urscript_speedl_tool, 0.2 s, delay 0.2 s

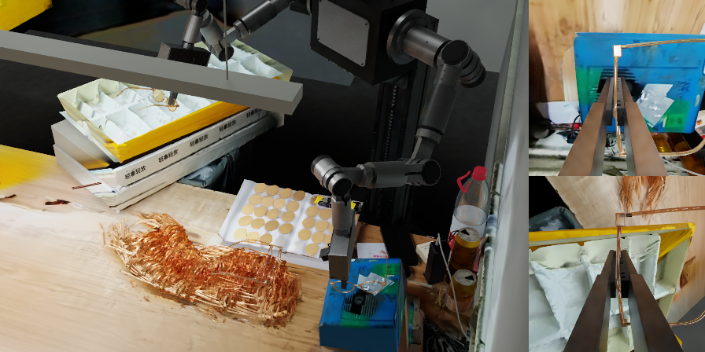R -284 1061 1731, -31 91 -27, -69 -41 -59, 4. L 195 1199 1108, 10 99 -1, 21 -1 98, 4. Camera 1375, 0 62 79, 100 0 0

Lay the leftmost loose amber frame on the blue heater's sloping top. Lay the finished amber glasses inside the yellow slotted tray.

speedl(in_tool([-0.045, 0.000, 0.003, 0.00, 0.00, -0.01]), a=5) # right
rq_move(255) # right
speedl(in_tool([-0.013, -0.007, 0.004, 0.02, 0.00, 0.10]), a=5) # left
rq_move(255) # left
